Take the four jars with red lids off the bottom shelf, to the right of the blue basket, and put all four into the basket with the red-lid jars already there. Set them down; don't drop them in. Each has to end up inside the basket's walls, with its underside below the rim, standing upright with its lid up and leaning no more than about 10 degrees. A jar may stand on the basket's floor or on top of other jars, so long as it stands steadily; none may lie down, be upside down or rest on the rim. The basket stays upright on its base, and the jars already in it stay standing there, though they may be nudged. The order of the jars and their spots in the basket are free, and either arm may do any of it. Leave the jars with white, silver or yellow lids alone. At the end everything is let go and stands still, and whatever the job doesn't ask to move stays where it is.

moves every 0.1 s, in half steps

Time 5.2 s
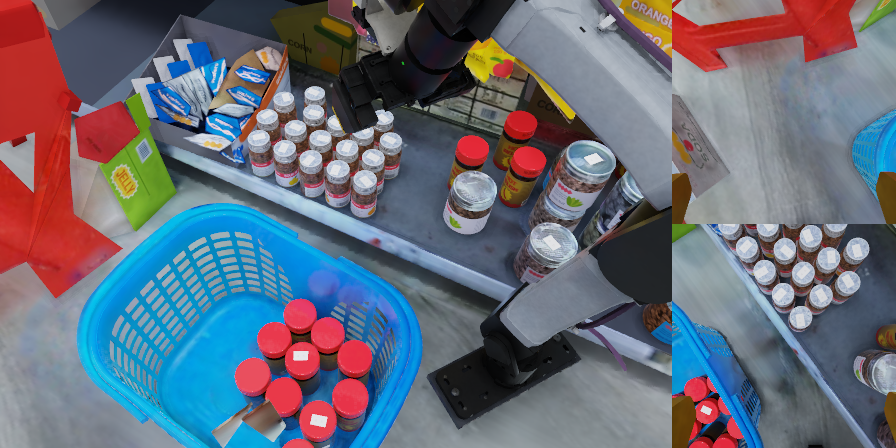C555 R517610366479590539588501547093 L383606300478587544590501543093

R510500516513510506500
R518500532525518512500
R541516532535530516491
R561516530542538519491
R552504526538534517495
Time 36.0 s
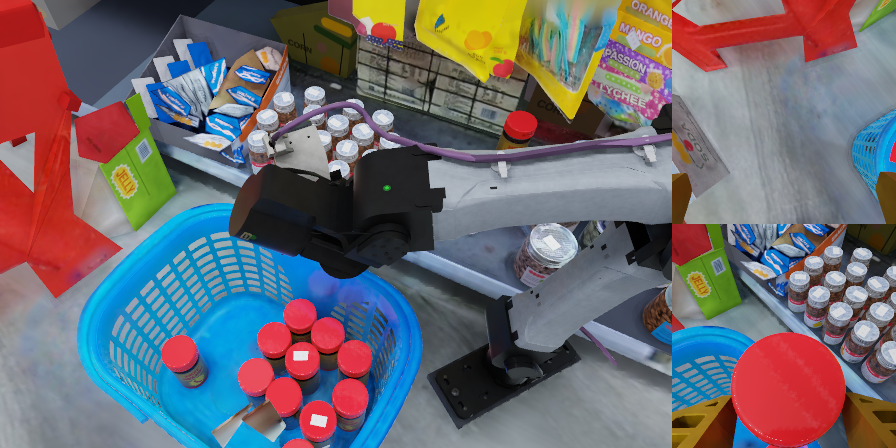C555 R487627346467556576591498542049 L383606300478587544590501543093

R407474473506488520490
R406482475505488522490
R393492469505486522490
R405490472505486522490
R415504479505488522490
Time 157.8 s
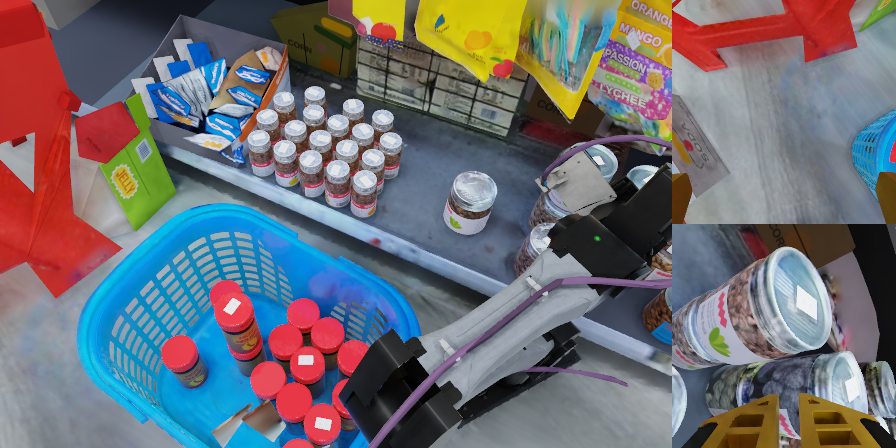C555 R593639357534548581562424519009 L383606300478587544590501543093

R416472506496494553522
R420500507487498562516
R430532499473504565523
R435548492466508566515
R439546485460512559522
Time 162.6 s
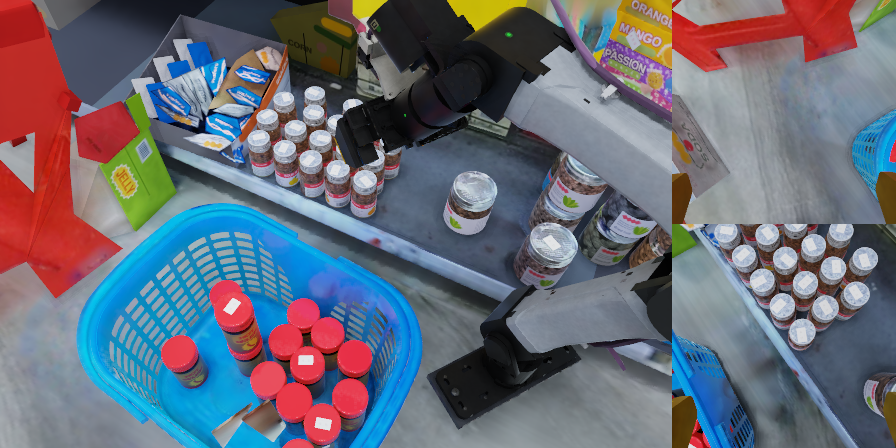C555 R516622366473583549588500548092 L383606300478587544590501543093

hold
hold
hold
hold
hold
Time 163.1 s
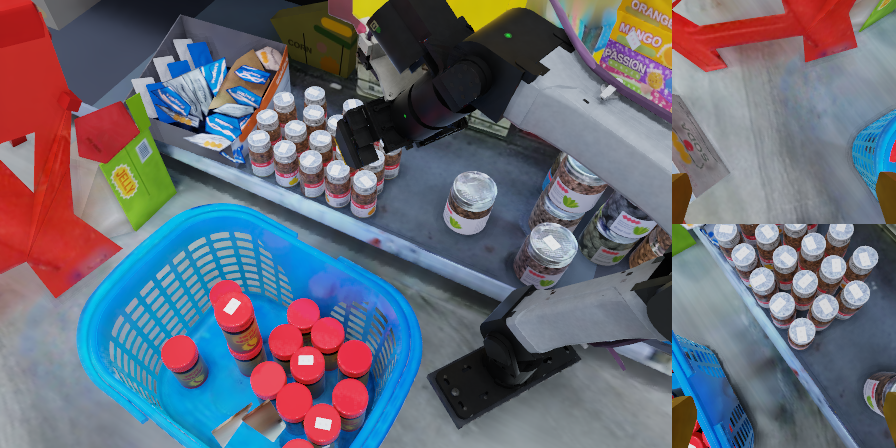C555 R517622366473583549588500548092 L383606300478587544590501543093

hold
hold
hold
hold
hold
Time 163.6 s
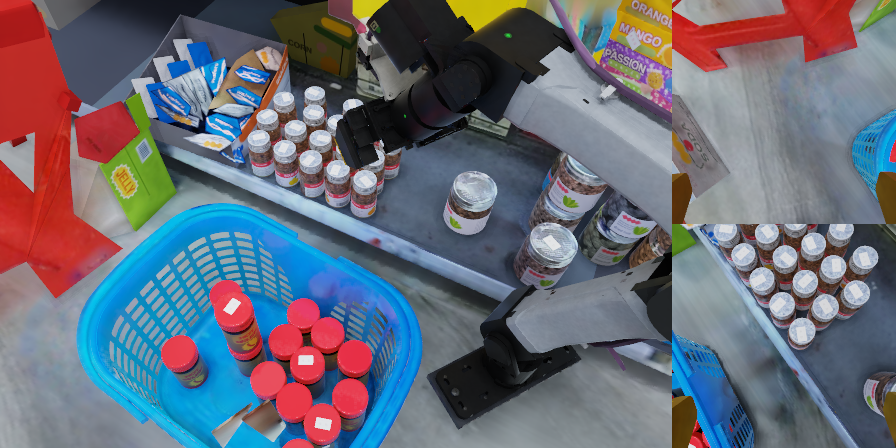C555 R517622366473583549588500548092 L383606300478587544590501543093

hold
hold
hold
hold
hold
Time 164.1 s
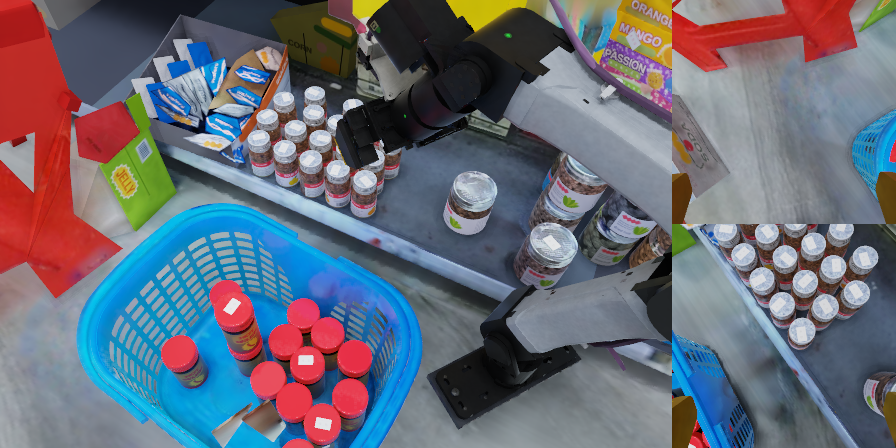C555 R517622366473583549588500548092 L383606300478587544590501543093

done
